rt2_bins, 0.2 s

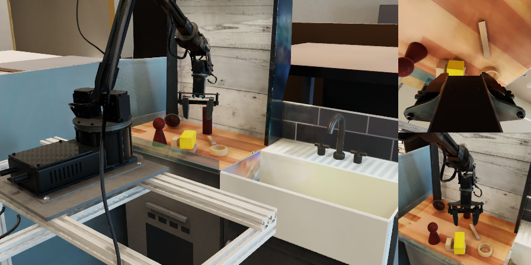R 323 69 81, -20 -11 -97, 59 -81 -3, 45. Camera -396 -559 329, 72 63 -29, 65 -76 0

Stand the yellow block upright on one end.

0 119 128 126 119 140 120 46
